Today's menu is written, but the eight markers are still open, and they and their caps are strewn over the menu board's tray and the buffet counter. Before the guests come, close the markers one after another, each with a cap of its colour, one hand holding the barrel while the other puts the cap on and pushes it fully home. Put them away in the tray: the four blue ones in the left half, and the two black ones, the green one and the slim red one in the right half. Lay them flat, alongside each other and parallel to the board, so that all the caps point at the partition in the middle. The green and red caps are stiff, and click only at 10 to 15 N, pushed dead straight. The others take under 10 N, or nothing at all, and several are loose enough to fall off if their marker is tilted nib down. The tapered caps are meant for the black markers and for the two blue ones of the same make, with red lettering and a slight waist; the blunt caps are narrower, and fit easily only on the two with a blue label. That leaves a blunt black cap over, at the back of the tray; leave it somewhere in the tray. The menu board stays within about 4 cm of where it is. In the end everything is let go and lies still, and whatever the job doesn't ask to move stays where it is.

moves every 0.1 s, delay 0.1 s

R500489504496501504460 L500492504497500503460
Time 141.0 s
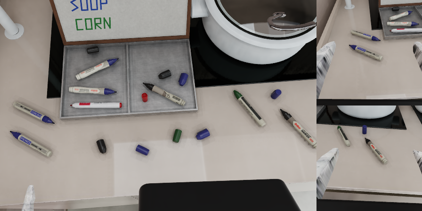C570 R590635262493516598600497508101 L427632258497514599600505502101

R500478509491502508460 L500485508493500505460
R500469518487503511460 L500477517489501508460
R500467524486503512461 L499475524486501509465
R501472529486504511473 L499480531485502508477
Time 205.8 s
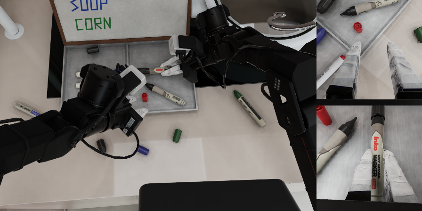C570 R501668336417556495494499600016 L489650304546576546572499430035

R494505501 L499499497
R492502501
R494501501
R495501501
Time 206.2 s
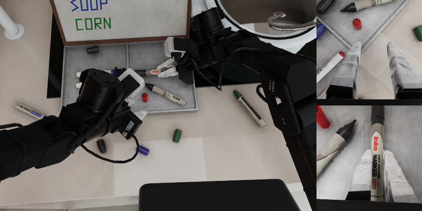C570 R499669335417556495494500600016 L489650303546576546572499430035

R494502501
R493502501
R495502501500500500514
R495502500500499500508
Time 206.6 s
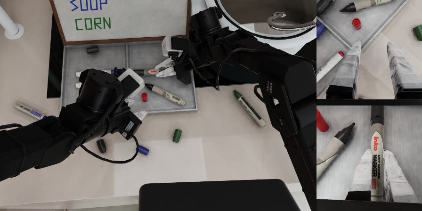C570 R498669336418556495495500600017 L488650303546576546572499430035

R497502499500499500505
hold
R502502501
R502501502
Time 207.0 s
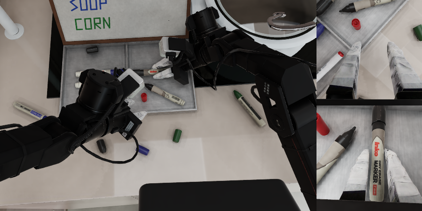C570 R496669335417556494493500600024 L488650303546576546572499430035

R501501501
R501502501
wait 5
R500493500 L495501496500492500500
R500486500 L489503493500485500500
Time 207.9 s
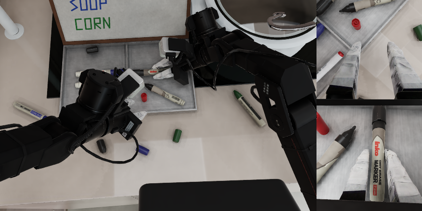C570 R496669335417556494493501600024 L487650303543576549576499435035

R500476501500500500510 L488504488500484500500
R500469501501501500510 L488503487500483500500
R500468499502504500506 L489503487500483500500
R500471495501508499500 L490503487500484500500
